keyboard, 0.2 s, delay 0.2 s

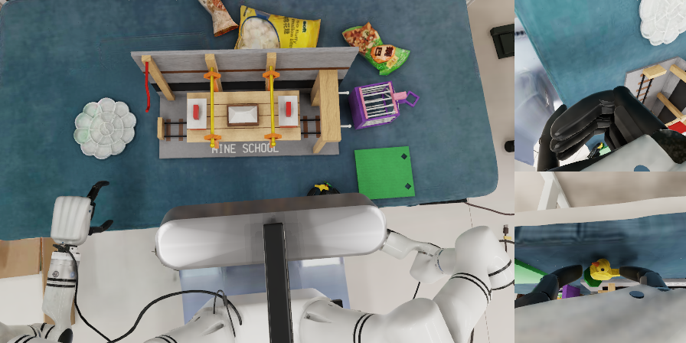R 184 1115 117, 2 70 72, -100 0 2, 45, tips 0 95 125, -12 134 148, -18 70 92, -34 75 80, -51 77 69. L -361 986 71, 47 81 34, 1 -39 92, 88, tips 2 77 136, 15 155 146, 20 69 88, 37 74 78, 53 78 69. Camera 1127, 0 99 15, 100 0 0

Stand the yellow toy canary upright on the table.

R> x17 thumb 1 2 -3 index 0 -4 -1 L> z6
